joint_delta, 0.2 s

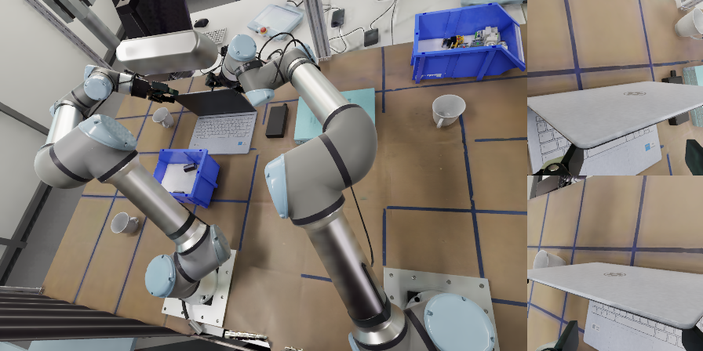R joints 121 -39 50 -136 -64 35, 682 319 223, 21 64 -74, 15 -77 -62, 88. L joints -51 -124 -68 -98 52 52, 688 547 221, 19 -65 -74, -18 -76 62, 87. Camera 4 -215 927, 39 37 -84, 15 -93 -34

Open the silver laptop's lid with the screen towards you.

R493525456512499489500 L492481531505487495499
